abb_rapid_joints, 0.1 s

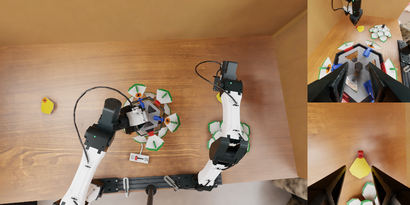R joints -11 128 109 -57 19 -2, 470 -402 96, 19 -36 -91, -25 -92 31, 56. L joints -24 90 81 -43 38 39, 327 -1 252, 21 -75 -63, -96 -27 -1, 45. Camera 271 -28 1115, 12 -2 -99, -4 -100 1
T_ROB_R: MoveAbsJ [-11.2,128.0,109.2,-56.7,18.8,-2.2], vmax, fine, tool0;
T_ROB_R: g_MoveTo 56.2;
T_ROB_L: MoveAbsJ [-23.7,89.7,80.7,-43.3,38.4,38.9], vmax, fine, tool0;
T_ROB_L: g_MoveTo 45.5;

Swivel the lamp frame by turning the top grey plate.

T_ROB_R: MoveAbsJ [-11.9,129.5,108.4,-55.3,19.4,-1.9], vmax, fine, tool0;
T_ROB_R: g_MoveTo 56.8;
T_ROB_L: MoveAbsJ [-23.9,89.9,80.0,-42.7,37.6,38.4], vmax, fine, tool0;
T_ROB_L: g_MoveTo 45.7;
